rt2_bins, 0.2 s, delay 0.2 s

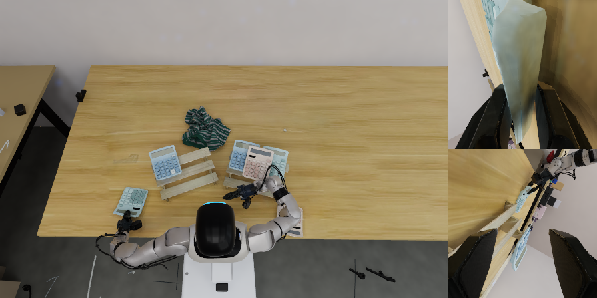R 210 -26 149, -17 93 -34, -41 25 88, 46. L 177 443 18, 86 15 -49, -50 8 -86, 16. Camera -166 -20 1192, 51 0 -86, 0 -100 0

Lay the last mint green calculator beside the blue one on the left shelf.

0 128 128 128 128 128 128 116 128 128 129 127 128 128 255
